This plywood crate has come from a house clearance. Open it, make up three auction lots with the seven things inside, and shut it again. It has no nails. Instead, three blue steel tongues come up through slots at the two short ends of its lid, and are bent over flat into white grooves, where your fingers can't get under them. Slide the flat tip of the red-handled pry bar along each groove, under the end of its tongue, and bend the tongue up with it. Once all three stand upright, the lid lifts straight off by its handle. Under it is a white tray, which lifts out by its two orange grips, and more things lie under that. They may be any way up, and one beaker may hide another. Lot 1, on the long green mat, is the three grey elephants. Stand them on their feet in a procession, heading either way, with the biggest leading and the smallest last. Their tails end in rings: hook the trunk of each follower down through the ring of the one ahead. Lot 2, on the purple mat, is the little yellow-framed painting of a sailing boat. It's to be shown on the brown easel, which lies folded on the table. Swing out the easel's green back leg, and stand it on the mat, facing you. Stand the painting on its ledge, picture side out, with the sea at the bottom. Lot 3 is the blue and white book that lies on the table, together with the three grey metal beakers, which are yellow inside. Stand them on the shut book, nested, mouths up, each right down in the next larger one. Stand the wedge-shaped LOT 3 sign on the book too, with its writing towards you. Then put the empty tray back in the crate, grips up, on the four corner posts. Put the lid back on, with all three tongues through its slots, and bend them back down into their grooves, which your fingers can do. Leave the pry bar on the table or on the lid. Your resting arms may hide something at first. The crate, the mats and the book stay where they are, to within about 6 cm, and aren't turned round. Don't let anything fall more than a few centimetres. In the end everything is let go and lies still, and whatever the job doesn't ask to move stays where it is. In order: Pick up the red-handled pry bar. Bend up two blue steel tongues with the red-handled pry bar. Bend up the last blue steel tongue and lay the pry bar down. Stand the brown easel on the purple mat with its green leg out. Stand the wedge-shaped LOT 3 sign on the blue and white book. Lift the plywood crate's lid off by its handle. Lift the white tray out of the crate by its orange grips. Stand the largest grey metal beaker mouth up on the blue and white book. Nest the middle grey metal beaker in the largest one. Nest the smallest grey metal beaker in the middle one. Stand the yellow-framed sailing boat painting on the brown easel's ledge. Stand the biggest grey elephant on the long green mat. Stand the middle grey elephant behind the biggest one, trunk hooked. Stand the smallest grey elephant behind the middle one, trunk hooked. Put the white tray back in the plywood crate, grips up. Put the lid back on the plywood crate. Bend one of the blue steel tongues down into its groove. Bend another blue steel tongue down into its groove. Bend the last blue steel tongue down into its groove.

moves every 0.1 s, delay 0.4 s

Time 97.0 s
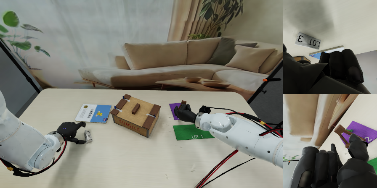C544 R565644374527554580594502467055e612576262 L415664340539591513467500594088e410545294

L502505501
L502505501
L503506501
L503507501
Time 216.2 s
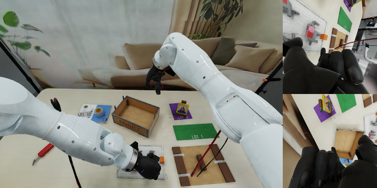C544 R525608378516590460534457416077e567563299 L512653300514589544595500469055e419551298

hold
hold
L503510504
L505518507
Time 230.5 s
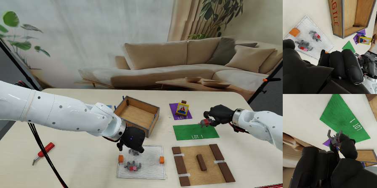C544 R598649352462592496509499400024e620566250 L490642318482598509597517515073e409538293

R501502500 L494513493490489491500
L494511496494492494500
L495510496494493495500
L496509495493492494500
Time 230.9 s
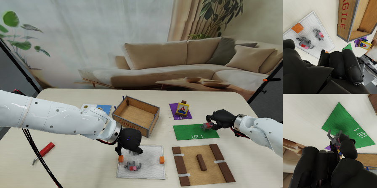C544 R602657351460591498506500400024e619570251 L488647316492600494596509526073e405543291

L494511496493492495500
L497506497496495497500
L498505498497496497500
L499505497496495496500
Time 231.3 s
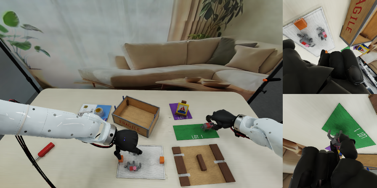C544 R603657351460591498506500400024e618570252 L486651314502599484593504537073e402548289

L497507497495495496500
L497506497496495496500
L496506497496494496500
L498504498497496497500
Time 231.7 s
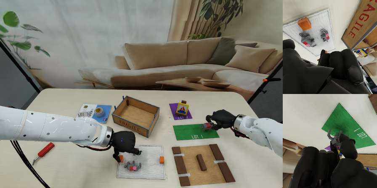C544 R603657351459591498506500400024e618571252 L485653313507597479591502542073e400551288

L499502500e502499502
hold
hold
hold
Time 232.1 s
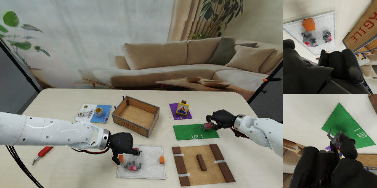C544 R603657351459591498506500400024e618571252 L483656311515595473587500549073e399553286

hold
hold
R501504499500502500490
R502507499
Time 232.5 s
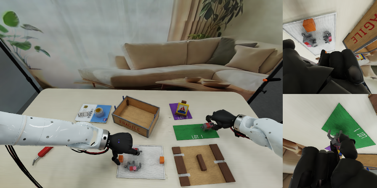C544 R603657351459591498506500400024e618571252 L483656312515595473587500549073e399553287

R501508499499502500490
R501507500
R501507499
R501508499499501500490
R500506500
R500503500
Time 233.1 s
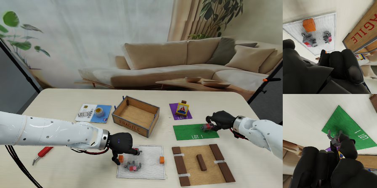C544 R603660351460591498504500400024e618572252 L483656312515595473587500549073e399553287

hold
hold
hold
R501501500500500500526
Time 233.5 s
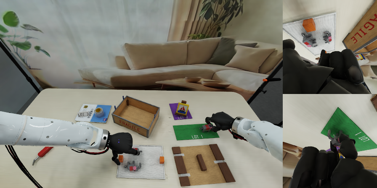C544 R603661351459591498503499400024e617573252 L483656312515595473587500549073e399553287

R501501500500500500526
R500501499500500500513
hold
hold
hold
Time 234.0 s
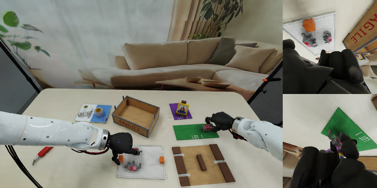C544 R603662351459591498503499400040e617573253 L483656312515595473587500549073e399553287

hold
L502511497
L503519495500501500500
L502521492
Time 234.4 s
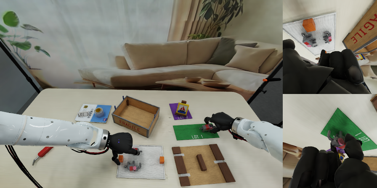C544 R603662351459591498503499400042e617573253 L483656312515595473587500549073e400554287

L501513496
L501511496
L502511497
L501510496
L501508497
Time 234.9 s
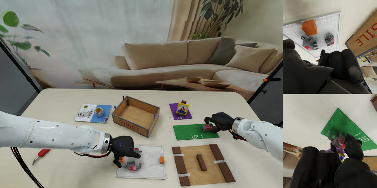C544 R603662351459591498503499400042e617573253 L485662310515595473588500548073e402557288

L501507498
L501507498
L500507498
L500507497
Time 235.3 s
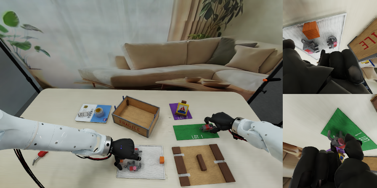C544 R603662351459591498503499400042e617573253 L485666309515595473587500548073e403560289

L500504498
L500502499
hold
hold
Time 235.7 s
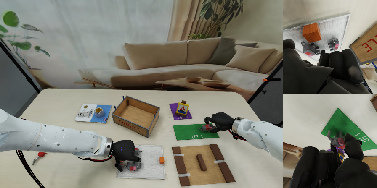C544 R603662351459591498503499400042e617573253 L485669308515595473587500548073e404561289

hold
hold
L500500499500501501462
L500500499500500501462
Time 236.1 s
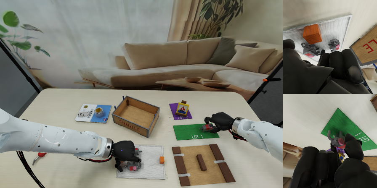C544 R603662351459591498503499400042e617573253 L485669308515595473587500548073e405562289

L501500500500500500487
L500500499500500500494
L500500500500500500494
L500500500500500500495
L500492500500500500505
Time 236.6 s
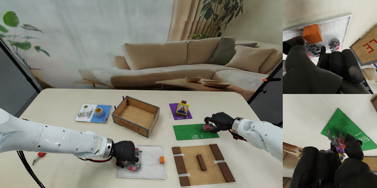C544 R603662351459591498503499400042e617573252 L485669308515595473588500548046e405562289

L500484500
L501473500
L501466499
L502477499
L502492499
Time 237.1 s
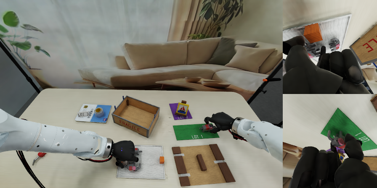C544 R603662351459591498503499400042e617573252 L485667308514595473588500548046e404561289

hold
hold
hold
R505485500 L503499500494496500500
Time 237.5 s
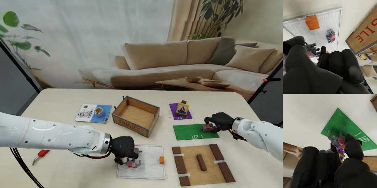C544 R603662351459591498503499400042e618572252 L485658308515595473588500548046e400555287

R510471500 L507498501489493500500
R512469502 L507497503491494500500
R493480494505499501500 L506498503492494501500
R475488486507497502500 L506498502491493501500
R467492479506495502500 L508497502491493500500
R479496486504497501500 L505499503495496500500
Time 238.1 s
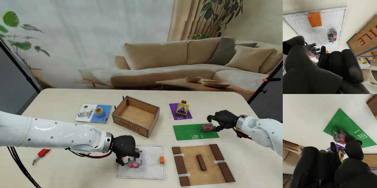C544 R606654351459591498503499400042e620568249 L487657308517592463584506554046e401555288

R480497487504498501500 L504499502495496500500
R474496484506497501500 L505498502492494500500
R467496480506496501500 L507498502491493500500
R477499485504497501500 L505499503494495500500
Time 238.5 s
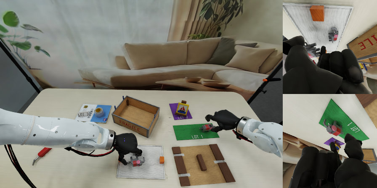C544 R597649346457590505507509401042e623564244 L490656308519587455579514560046e402556289

R477498485504497501500 L504499502494496500500
R474496484506497501500 L505498502492494500500
R466496480507496502500 L507498503491493501500
R477499486504497501500 L505499502494496501500
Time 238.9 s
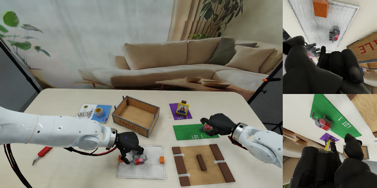C544 R586647340456589511510517402042e624561240 L492656308524581447573521565046e404557289

R478499485504497501500 L505498502494496500500
R474495485507497501500 L505498502492494500500
R467496480506496502500 L507498503491493500500
R477498486504497501500 L505499502494495500500
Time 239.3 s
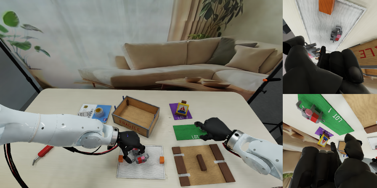C544 R576646334454587517514526404042e624560238 L494655309527575440568529567046e405558290

R478498486504498501500 L504499502494496500500
R473496484506497501500 L505498502492494500500
R466496480506496502500 L507498503491493500500
R476498486504497502500 L505499502494495500500
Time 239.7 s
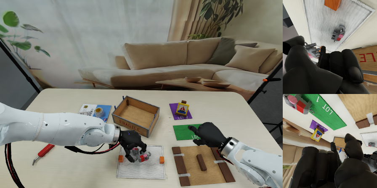C544 R566644328452585523517534408042e624560237 L496654309533568434562537569046e406558291

R476498486504497502500 L504499502494496501500
R472496485507497502500 L505498502492494501500
R465495480507496503500 L507498503491493500500
R476498486504498501500 L504499503494495500500
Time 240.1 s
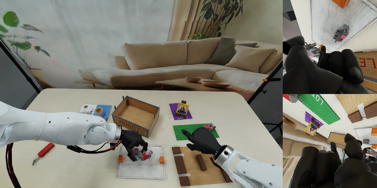C544 R556642322450582528520542412042e624562237 L498654309538560429556545569046e407559291

R476498487504498501500 L504499503495495500500
R472496485506497502500 L506498502492494500500
R466496480506496503500 L507498502491493501500
R477497486504497501500 L504499503494495501500
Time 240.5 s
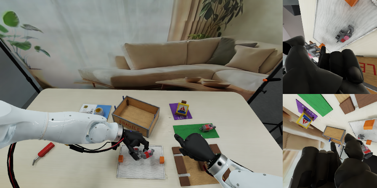C544 R547640317448579533523550417042e623565237 L500653309543552426551553567046e408560292

R477497487504497501500 L502500502
R475497486506498501500e494517497
R472497484505498502500e493518496
R478498488503498502500
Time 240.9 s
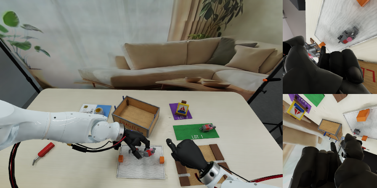C544 R535638311445574538526558423042e622570238 L502652310549544425544562565046e409561292

R486498493
R489502497501499501500
R488504499502499500500
R489505500
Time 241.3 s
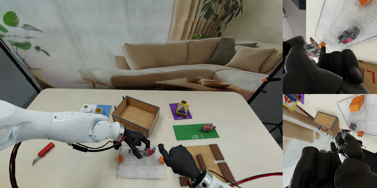C544 R526637306443571541527564428042e620575237 L502652310550543425544562565046e409561292

R491505500501500500500
R492503501
R492504501
R493503501501500501500
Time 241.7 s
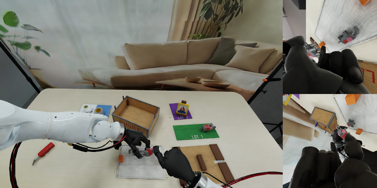C544 R521638305442570542528566430042e618579238 L503652310550543425544562565046e409562292

R493503500
R495502500
R497502500
hold
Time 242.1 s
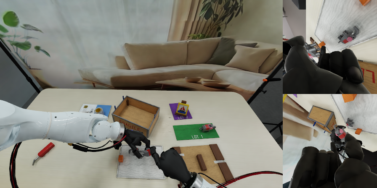C544 R518639305441569543528567431042e616582239 L503652310550543425544562565046e409562292

hold
hold
R496506504501499499500
R493510508
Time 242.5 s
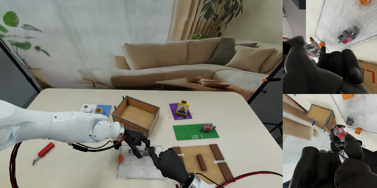C544 R517639305441568543527567431042e615584239 L503652310550543425544562565046e409562292

R493510509
R496506506
R497505505
R496505505
R495504505
R496504505
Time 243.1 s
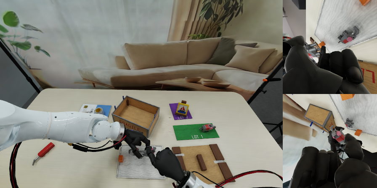C544 R515643307441568543529568432042e613587240 L503652310550543425544562565046e409562292

R496504504
R496505504
R496503504
R498501503e498504496
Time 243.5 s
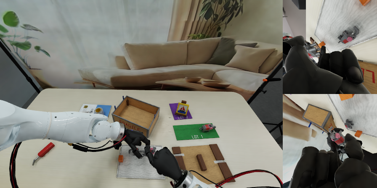C544 R513645309441568543529568432042e611589241 L503652310550543425544562565046e409562292

Re499502495
hold
hold
R500500500500500500463
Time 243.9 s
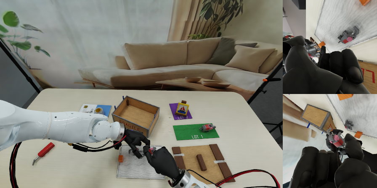C544 R512646310441568543529568432042e610590242 L503652310550543425544562565046e409562292

R500500500500500500463
R500500500500500500490
R500500500500501500491
R500500500500501500491
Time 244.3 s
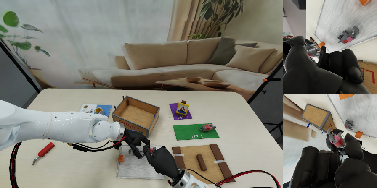C544 R512646310441568543529568432021e610591241 L503652310550543425544562565046e409562292

hold
hold
hold
hold
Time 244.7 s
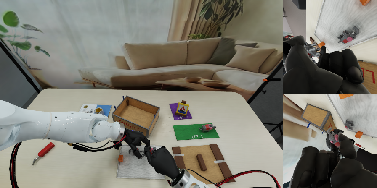C544 R512646310441568544528568432021e610591241 L503652310550543425544562565045e409562292

L500500500500500500519
L500500500500500500519
L500500500500500499509
hold
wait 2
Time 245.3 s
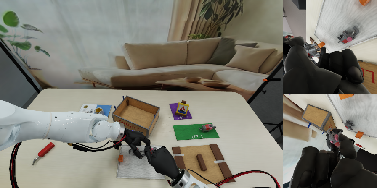C544 R512646310441568544528568432021e610591241 L502652310550543425544562565057e409562292

hold
L492493511502502500500
L484487522504504500500
L483486528505503501500
R513501508496502497490 L490493516509506501500
R526503515493504494490 L495498505513511501500
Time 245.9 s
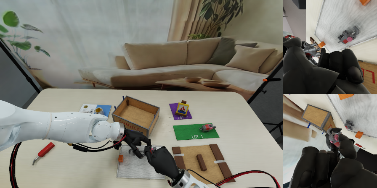C544 R512646310441568544528568432021e610591241 L502652311549543424546561564058e409561292

R521500514497503495490 L499500499508507500500
R520499513497503495490 L501500498506506500500
R526501516493504494490 L500502497508508501500
R533500522493505493490 L501501497509508500500
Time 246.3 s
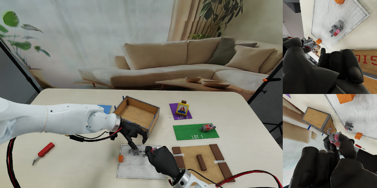C544 R517647312445573541529562427021e611589241 L496648319541554426551553567058e408558292

R520498514497503495490 L501500497505505500500
R520499514497503495490 L501501497505505500500
R526501517494504494490 L500502497508508501500
R534500522493506492490 L501501496509509501500
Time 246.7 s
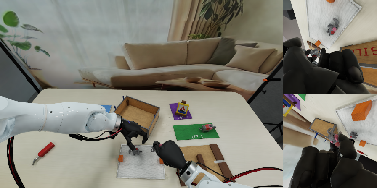C544 R526648318453580537530553421021e615583241 L496649318534563430558545568058e409556293

R520498514496504495490 L501500497505505500500
R520498514497503496490 L501500497505505500500
R526501516494504494490 L500502497508508500500
R535501522493506492490 L501501497509509500500
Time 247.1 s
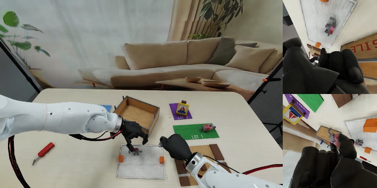C544 R536649324462587532529544415021e618578242 L496649318526570434564538566058e409556293

R521499515496504495490 L501501497505505500500
R522499515497504495490 L501501497506505500500
R527501517494504494490 L500502498509507501500
R535500523493505492490 L500501497509508501500
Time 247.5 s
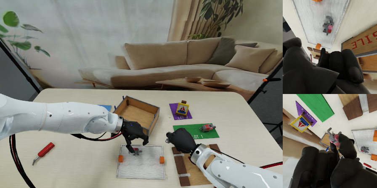C544 R545650329471592526528534410021e620574242 L496650318520577440570532564058e409555293

R522498516497504495490 L501500497505505500500
R522498515497504495490 L501501497505505500500
R528502516493505494490 L500502497508508501500
R534500523493506493490 L500501496509509501500
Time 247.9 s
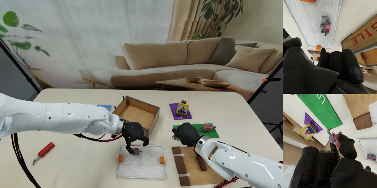C544 R555651335480596518526523406021e620571243 L496650317514584447576525560058e409554293

R521498516497504495490 L501500497505505500500
R520499515497503495490 L501501497505505500500
R525502516494504494490 L500502498508507500500
R529500520494505494490 L501501496508507500500
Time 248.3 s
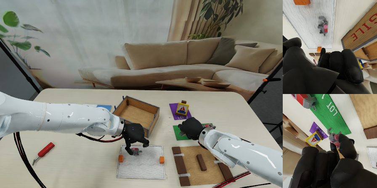C544 R565652341489599511521513403021e620570245 L496651317509589456581519555058e409553294

R520499516496504496490 L500501496506506500500e504493503
R512505511498503498490e495509504 L500501497506506500500e504493503
R507511506499502498490e495511502 L499502498506506501500
R506514503 L500501497505505501500
